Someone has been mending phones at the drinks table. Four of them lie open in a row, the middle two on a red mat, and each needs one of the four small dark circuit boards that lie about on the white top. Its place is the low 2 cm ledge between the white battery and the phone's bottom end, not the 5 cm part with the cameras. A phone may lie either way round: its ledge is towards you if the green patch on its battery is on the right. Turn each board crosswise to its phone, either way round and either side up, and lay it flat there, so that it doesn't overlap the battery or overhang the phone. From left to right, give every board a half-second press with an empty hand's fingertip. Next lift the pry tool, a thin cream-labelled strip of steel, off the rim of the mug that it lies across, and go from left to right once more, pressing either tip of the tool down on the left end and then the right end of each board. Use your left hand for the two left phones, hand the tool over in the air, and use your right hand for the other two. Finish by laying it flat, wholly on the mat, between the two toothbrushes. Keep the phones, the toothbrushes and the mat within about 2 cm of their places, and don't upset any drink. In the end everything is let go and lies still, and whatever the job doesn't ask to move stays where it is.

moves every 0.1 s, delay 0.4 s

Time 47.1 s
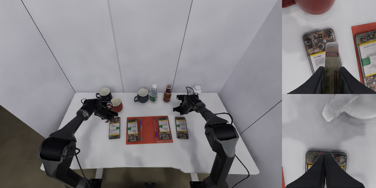C548 R568700381500597522600500498000 L451686363520596522597483485018

L500506474492494504490
L500505479493495504490
L500503484495496503490
L500502487495496503490
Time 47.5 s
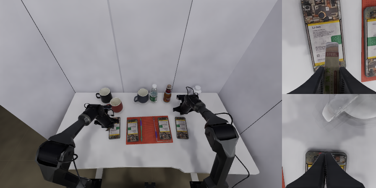C548 R568700381500597522600500498000 L452691352515598511599485496018

L500502489495497503490
L499502490494497504490
L499503491494497504490
L499504491493496504490
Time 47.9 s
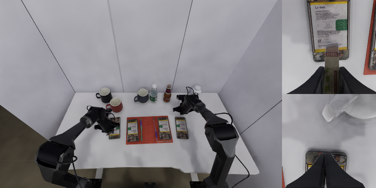C548 R568700381500597522600500498000 L452694344511599502599489505018

L500504492494496504490
L500502495496498503490
hold
L499497500
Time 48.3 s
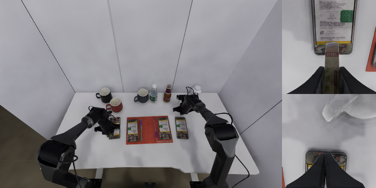C548 R568700381500597522600500498000 L451696341508600497599492510018

L500497501
L500497501
L500497501
L500498501
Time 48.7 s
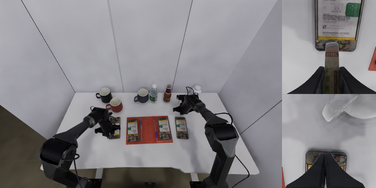C548 R568700381500597522600500498000 L451697339506600492599495514018

hold
hold
hold
L498507494497500501490
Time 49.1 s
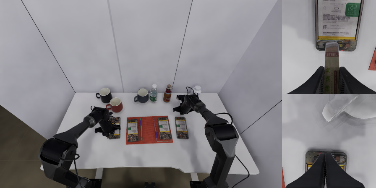C548 R568700381500597522600500498000 L451697339505600492599496513018

L496515488493500503490
L495518486491500503490
L495519485491500503490
L496512489494500502490
L497507492497500501490
L498505494
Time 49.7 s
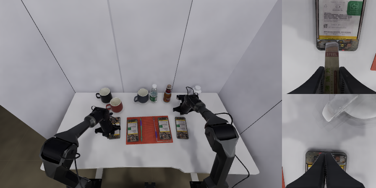C548 R568700381500597522600500498000 L451698338503599489599498513018

L498505494
L498505494
L498504495
L498504495
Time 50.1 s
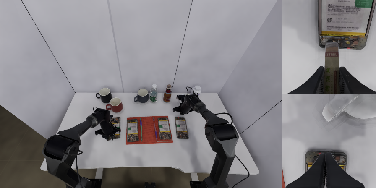C548 R568700381500597522600500498000 L450701337502599485599500513018

L498504495
L501492503503500499490
L503481511508500498490
L507481511507500497490
L512482511506500497490
L526488511504500498490
L537491511503499498490
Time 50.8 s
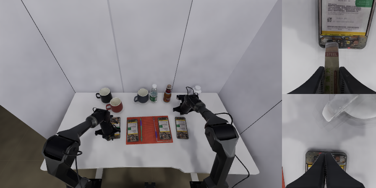C548 R568700381500597522600500498000 L450701336502599486599500513018

L530495509501499499490
L517498506
L507499504500499499490
L504499503500499499490
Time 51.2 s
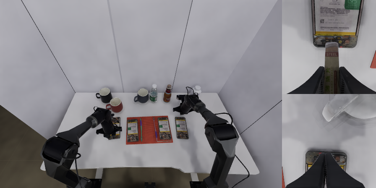C548 R568700381500597522600500498000 L454698338503599489599499512018

L503500502499499499490
L503501501
L502504498497500500490
L501508496496500501490
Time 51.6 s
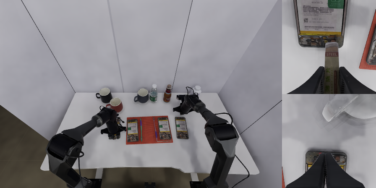C548 R568700381500597522600500498000 L459700338502599488599500512018

L502505498
L502503499
L502503499
L502503499
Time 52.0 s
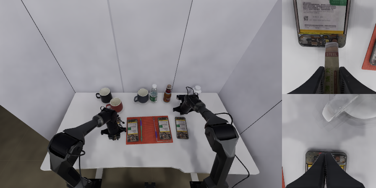C548 R568700381500597522600500498000 L458701337501599486599501512018

L502503499
L502503499
L502503499
L502503499
L505491506503500498490
L508480513508499496490
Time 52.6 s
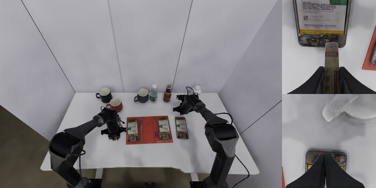C548 R568700381500597522600500498000 L459701337500599485599501512018

L510474517510500496490
L512469521512500497490
L518471530513500498490
L523476537513500499490
L519482532511500499490
L520489533509500499490
L522492536509500499490
L523493539509500499490
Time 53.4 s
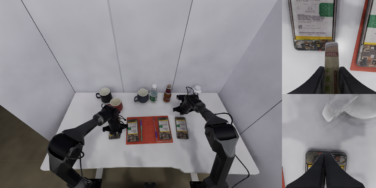C548 R568700381500597522600500498000 L462696341502600492599499512018

L522494536509500499490
L519495532509500499490
L516495528509500499490
L514494526509500498490
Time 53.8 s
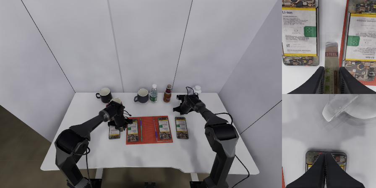C548 R568700381500597522600500498000 L468695350501600499599499512018

L512492523508500498490
L511493520508500498490
L510493518508500498490
L510494517508500498490
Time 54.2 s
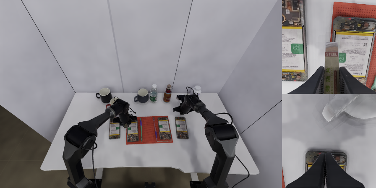C548 R568700381500597522600500498000 L474697358500600504599500511018

L510494517509500498490
L510493517509500498490
L509493516508500497490
L506492513506500497490
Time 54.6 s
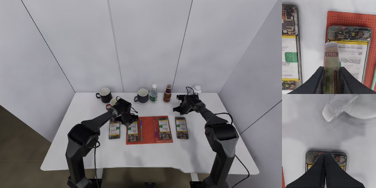C548 R568700381500597522600500498000 L476699361499600507599500511018

L505490511505500497490
L504489509505500498490
L504489509505500498490
L504489509505500498490
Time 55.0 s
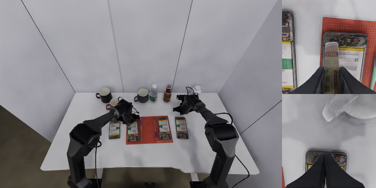C548 R568700381500597522600500498000 L478700363499599511599500511018

L504490508504500498490
L503491506503500498490
L502493503
L501496502
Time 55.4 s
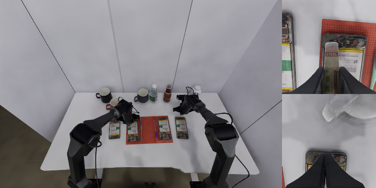C548 R568700381500597522600500498000 L478700364499599512599499511018

L501498501
hold
hold
hold
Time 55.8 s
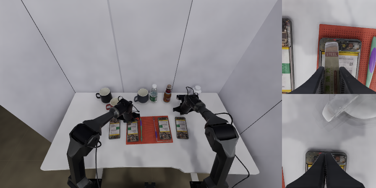C548 R568700381500597522600500498000 L479699365501599515599498511018

L499506497495501500490
L498512494490502501490
L495517490489502502490
L493523486488501504490
L494518488491500503490
L495513491493499502490
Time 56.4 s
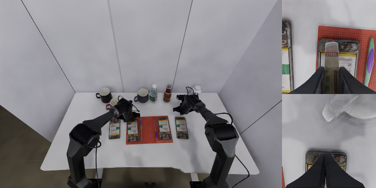C548 R568700381500597522600500498000 L479698366502599515599497510018

L496509493495499501490
L496508494496499501490
L496508494496500501490
L496508494496500501490
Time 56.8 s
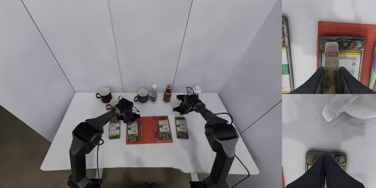C548 R568700381500597522600500498000 L479702365500600509600499509018

L497507494496500501490
L498505495497500501490
L501492502502500499490
L503480509506500497490
L507479509506500497490
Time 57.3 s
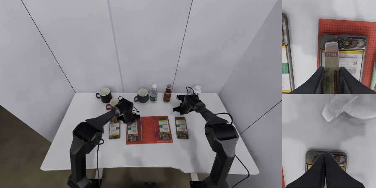C548 R568700381500597522600500498000 L478702364500600507600499509018

L511480509506500497490
L525485508504500498490
L536490507503500498490
L532493505
L518498503501500500490
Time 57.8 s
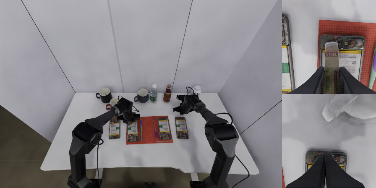C548 R568700381500597522600500498000 L479701365501600508600498509018

L507499502
L503500501
L503500501501500500490
L503501500
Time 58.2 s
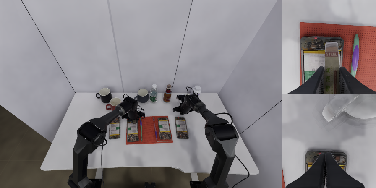C548 R568700381500597522600500498000 L487699366502600509600497509018

L502502499500500501490
L501507497498500501490
L500512495497500502490
L501508496
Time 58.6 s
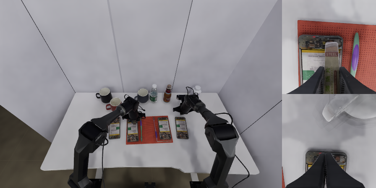C548 R568700381500597522600500498000 L487700365501600508600498509018

L501504498
L501504498
L502504498
L501504498
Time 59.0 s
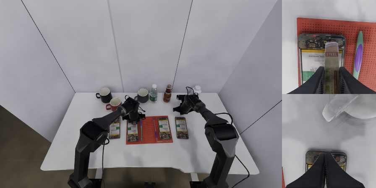C548 R568700381500597522600500498000 L487702365500600506600500510018

L501504498
L501504498
L501504498
L502498500501500500490
L503494503502500499490
L504491504503501499490
L504489505504501498490
L504487506504501498490
L504485508505501498490
L504482509506500497490
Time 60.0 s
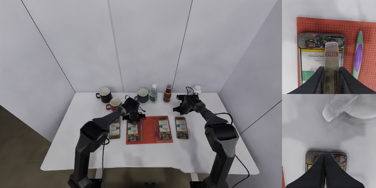C548 R568700381500597522600500498000 L487703365500600506599500510018

L504480510506500497490
L504481510506500497490
L503481509506500497490
L503483509505500497490
L502483508505500497490
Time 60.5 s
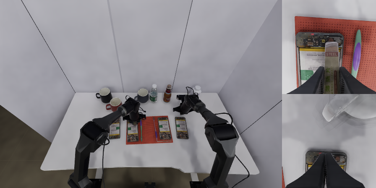C548 R568700381500597522600500498000 L488702364500600506600500510018

L502483508505500497490
L502483508505500497490
L502485508505500498490
L501490506503500499490
L500495503
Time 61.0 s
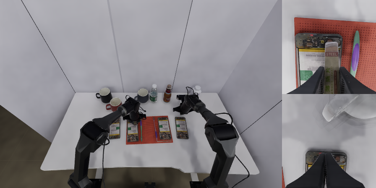C548 R568700381500597522600500498000 L488702365500600507600499510018

L498498501
hold
hold
hold
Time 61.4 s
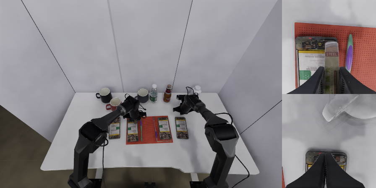C548 R568700381500597522600500498000 L489698366503599510599496510018

L500499500500508497490
L500497500501516494490
R498496499499492502514 L501495499501522492490
R496492498499484504507 L503495498501523490490
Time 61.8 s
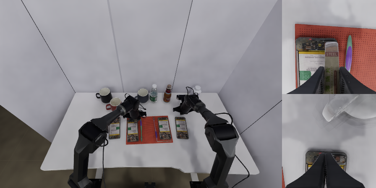C548 R568700381500597522600500498000 L489698367503599511599496509018

R492487495499478506505 L505494498502523489490
R488483493499477507500 L505493497503523489490
R482479489500476507506 L507491496504523489490
R477478486500476507506 L507491496504523489490
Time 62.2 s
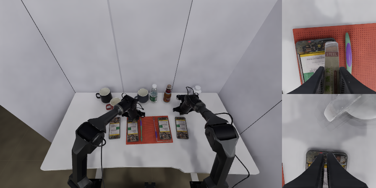C548 R568700380498598522600501503006 L488696367509599510599492493018

R472477483501476507507 L508490495505522489490
R469477481501476508505 L508489494505522489490
R466478480502476508507 L509489492506522488490
R464479479503476508505 L510489491507522488490
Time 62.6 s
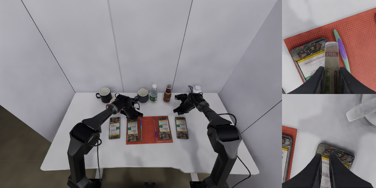C548 R563695378485597519596509528011 L488693366522597509593482468018

R463481477503476508506 L511489489508521488490
R463483476503476509505 L513490489509521488490
R463485475504476509507 L514491488510520488490
R463485475504476509505 L514492489510520488490
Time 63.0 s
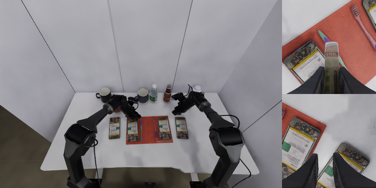C548 R554688374472594518585515551020 L490689364535593506579474444018

R462486476505476509506 L514493489511519488490
R462486476506477509505 L514494491511519488490
R461488476507477510507 L514495492512519488490
R461489476507478510505 L513496493512518488490
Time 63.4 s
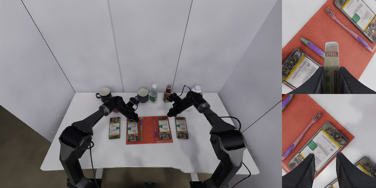C548 R542682368460590515567518572028 L493685360548588504559471425018

R473492483505485507500 L510498496508512491490
R476494485505486507500 L509498497508510491490
R477495488505487507500 L508499498508509491490
R477496489505487507500 L508499498508509492490
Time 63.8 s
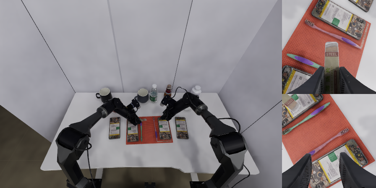C548 R530678362448585510545517588036 L496683357559580502536475410018

R478497490506488507500 L508499498508509492490
R481500492506489507500 L507499499508508492490
R484502494505490506500 L506500499507507493490
R487501496505492506500 L505501500505506494490
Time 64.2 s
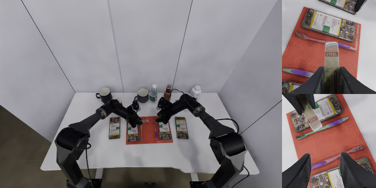C548 R522676357440580506528514595038 L499683355567574500521481404018

R490502497503494504500 L504501500503503495490
R491505497503493504500 L504502500504504494490
R490506498504492505500 L505503499505506494490
R490507498505490506500 L505503499506507493490
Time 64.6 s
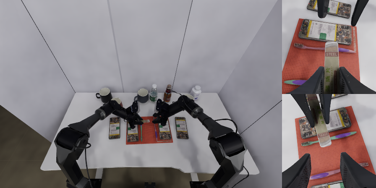C548 R516675355434575504516509598038 L500682355572569500510490401018

R490507498504491506500 L505504499505506494490
R494505499502495504500 L504505498501504495490
R496504499500498502500 L503505498499501497490
R498503499 L502505498497500498490
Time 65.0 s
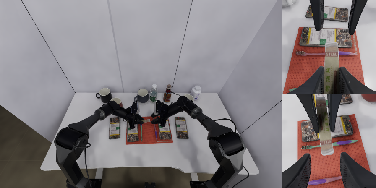C548 R514676355431572503507503600038 L501681355576565501503498400018

R499503500 L502505498496499498490
R499503500 L502505498496499498490
R499503500 L501504498497500499490
R499503499 L501503498
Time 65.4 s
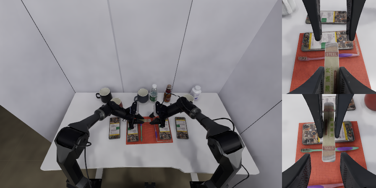C548 R512676354428569501501500600038 L502681356578563501498503400018

R499502500 L501501499
L500501499
hold
hold
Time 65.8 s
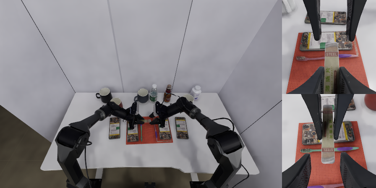C548 R512677354428569501501500600038 L502682355579562500499501400018

hold
hold
R493507501501500501500
R486514502
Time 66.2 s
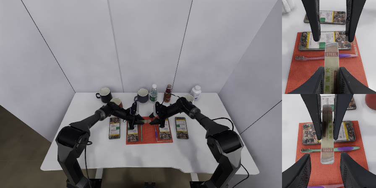C548 R512677354428569500501501600038 L502682355579562499499500400018

R486514502
R489511500
R495505499
R498502498
R499501498
hold
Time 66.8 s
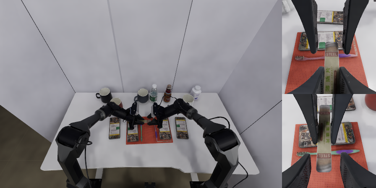C548 R508681355427569502502500600038 L502682355579562499499500400018

R500501498
R500500499
R500499499500500501471
R500499499500500501471
R501499500500500501484
R501499501500500500491
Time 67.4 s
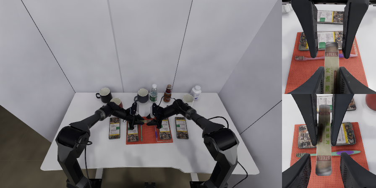C548 R508681355427569502502500600038 L502682355579562499499500400018

R501499501500500500491 L498497500500500500520
R500499500500500500491 L496495500500500500520
L487489500500500500514
L478482500
